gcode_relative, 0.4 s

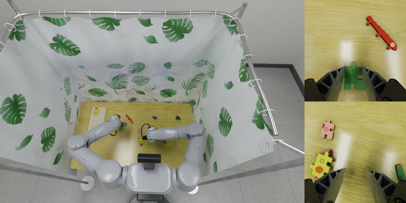R 344 10 52, 23 7 -97, 27 -96 -1, 35. L 443 277 46, 30 2 -95, 4 -100 0, 29. Camera -84 -14 1407, 50 1 -87, 3 -100 0

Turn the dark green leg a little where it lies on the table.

T1 G91 G1 X-0.5 Y-52.3 Z-6.8 A-0.2 B0.1 C9.5 S34.3
T2 G91 G1 X0.0 Y0.0 Z0.0 A0.0 B0.0 C0.0 S22.0
